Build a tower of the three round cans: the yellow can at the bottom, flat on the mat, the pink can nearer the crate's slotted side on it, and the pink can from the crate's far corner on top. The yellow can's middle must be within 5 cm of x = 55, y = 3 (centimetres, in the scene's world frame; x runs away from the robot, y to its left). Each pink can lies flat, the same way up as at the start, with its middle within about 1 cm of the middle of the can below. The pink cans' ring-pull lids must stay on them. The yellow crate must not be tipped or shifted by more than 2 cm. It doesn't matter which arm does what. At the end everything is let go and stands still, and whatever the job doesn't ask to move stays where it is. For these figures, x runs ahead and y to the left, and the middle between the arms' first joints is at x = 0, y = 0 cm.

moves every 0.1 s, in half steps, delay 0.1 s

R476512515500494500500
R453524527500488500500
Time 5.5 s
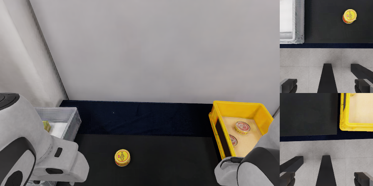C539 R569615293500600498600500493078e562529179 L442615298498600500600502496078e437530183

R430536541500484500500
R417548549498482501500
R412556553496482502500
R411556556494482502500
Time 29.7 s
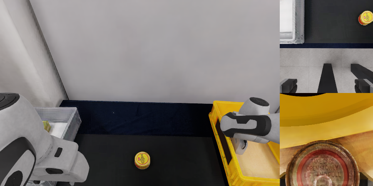C539 R615686374495600501528500596075e594570277 L442615298498600500600502496078e437530183

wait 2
R499500498500500500495
R499500498500500500495
R499500498500500500495
R499500498500500500493
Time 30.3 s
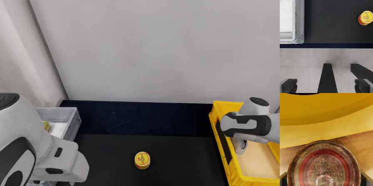C539 R615686374495600501528500596072e594570277 L442615298498600500600502496078e437530183

R499500498500500500495
R499500498500500500495
R500482496500500500506
R502464495
R504436489
R507412486
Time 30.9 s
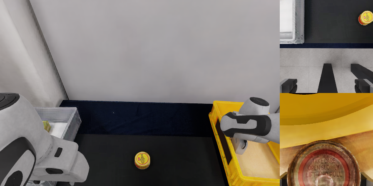C539 R615686374495600501528500596072e594569277 L442615298498600500600502496078e437530183

R508390479
R510380472
R507380465
R503384457
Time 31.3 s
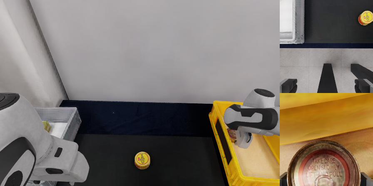C539 R618674375497600502529499596072e593564274 L442615298498600500600502496078e437530183

R495388454
R489392455499500507500
R463386449499504507500
R438382446501508508500
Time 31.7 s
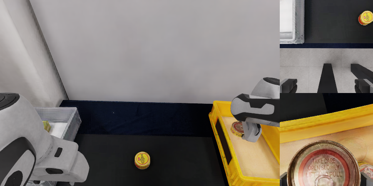C539 R619659372498600501529500596072e591555269 L442615298498600500600502496078e437530183

R411404445501514508500
R395428443501518506500
R389452443501520506500
R387474449501520506500
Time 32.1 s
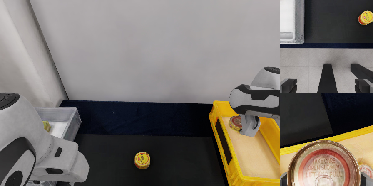C539 R609647369498600501535500594072e587547263 L442615298498600500600502496078e437530183

R388484452502520506500
R392490457502520506500
R395494458504520505500
R396496460504522505500
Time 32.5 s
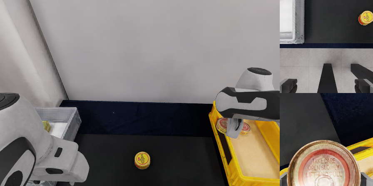C539 R594646366497600500544501590072e581542260 L442615298498600500600502496078e437530183

R398496459504522505500
R399500458504522505500
R399504458504520505500
R402506459504520505500
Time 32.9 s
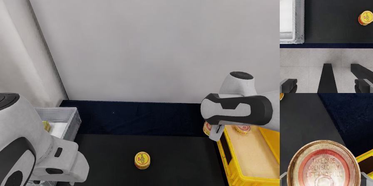C539 R579649364498600500553501585072e576541259 L442615298498600500600502496078e437530183

R404512459504520505500
R406514460504520505500
R409518461503520503500
R410520463503520503500
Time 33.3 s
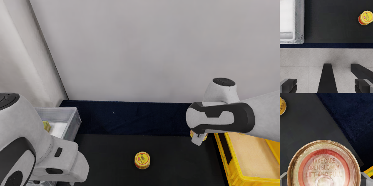C539 R564653361497600501561501580072e571540259 L442615298498600500600502496078e437530183

R411522464503520503500
R414526467503520503500
R417532468503520501500
R418536472503520501500
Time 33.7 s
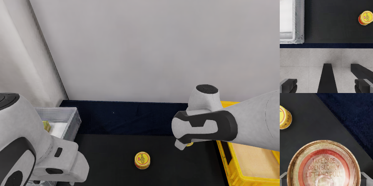C539 R550657357496600502569501573072e567540260 L442615298498600500600502496078e437530183

R420540476504518500500
R421542477504518500500
R421544477504518500500
R423542479502518499500
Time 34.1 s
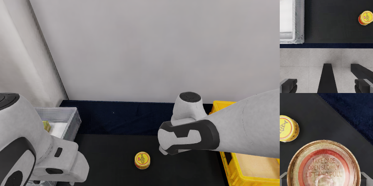C539 R536663355496600502575501566072e562542262 L442615298498600500600502496078e437530183

R447530484502514499500
R455526487503512501500
R462520492504510500500
R465518495504510500500
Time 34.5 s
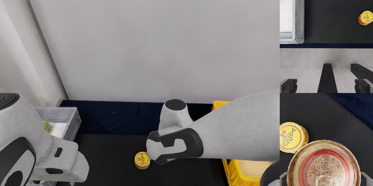C539 R526668352497600502580501560072e557544264 L442615298498600500600502496078e437530183

R465518495504510500500
R468514496503508501500
R474512500503506501500
R481510502
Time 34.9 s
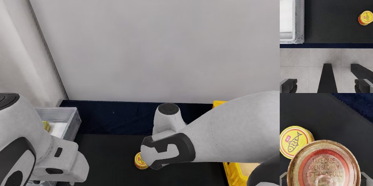C539 R520671350497600502583501556072e555545265 L442615298498600500600502496078e437530183

R486508504504504500500
R487506506
R485506504504504500500
R483506505503504501500
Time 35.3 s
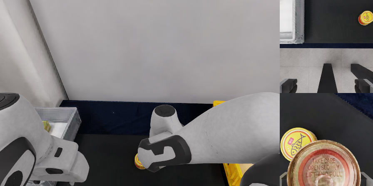C539 R517672350497600503584501555072e553546266 L442615298498600500600502496078e437530183

R487504506
R493504505
R499502507
R501500506
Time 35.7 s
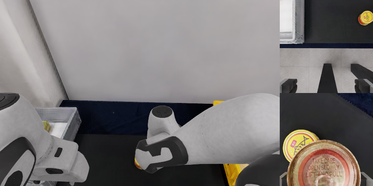C539 R515673350497600503584501554072e552547266 L442615298498600500600502496078e437530183

R501498506
R501498506
R500500504
hold
hold
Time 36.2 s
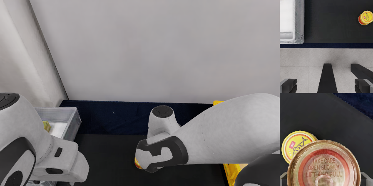C539 R516673350497600504584501554072e552547266 L442615298498600500600502496078e437530183

hold
hold
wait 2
R476504495
R454508489
